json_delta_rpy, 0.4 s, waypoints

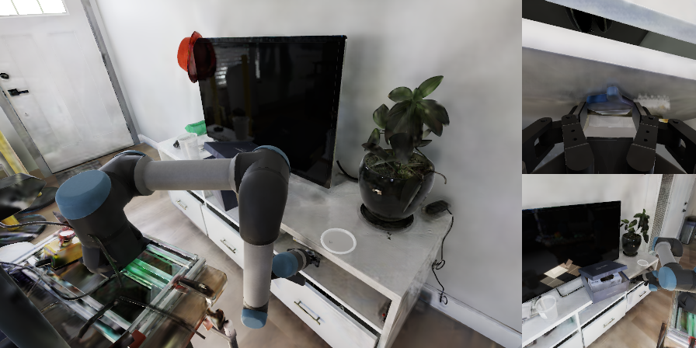R 477 -402 -179, 77 -3 -64, 3 100 -1, 52. Camera -222 -631 678, 73 44 -52, 47 -88 -8

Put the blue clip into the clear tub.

{"arm": {"position": {"x": -99.4, "y": -10.0, "z": 38.2}, "rotation": {"roll": 0.9, "pitch": 22.2, "yaw": 13.5}, "grip": 0.14}}
